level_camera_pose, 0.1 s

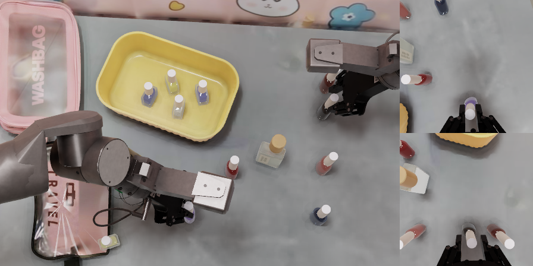R 240 890 340, -34 94 4, 10 0 99, 30. L -18 882 146, 45 88 -13, -27 0 -96, 16. Camera 966, 0 95 30, 100 0 0
R560722335466594504510500599030 L495721286545588487473500404016

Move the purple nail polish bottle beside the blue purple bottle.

L496711287546588488473500404004
